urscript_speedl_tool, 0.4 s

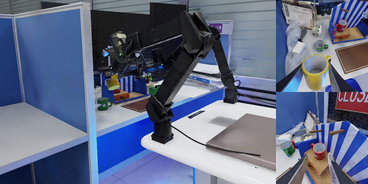R -50 212 1265, -97 25 0, 1 2 100, 43. L -113 190 983, -40 64 66, 85 0 52, 52. Camera 365, 0 25 97, 100 0 0

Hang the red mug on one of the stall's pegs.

speedl(in_tool([-0.089, -0.001, 0.041, 0.04, 0.06, -0.03]), a=5) # right
rq_move(128) # right
speedl(in_tool([0.000, 0.000, 0.000, 0.00, 0.00, 0.00]), a=5) # left
rq_move(142) # left
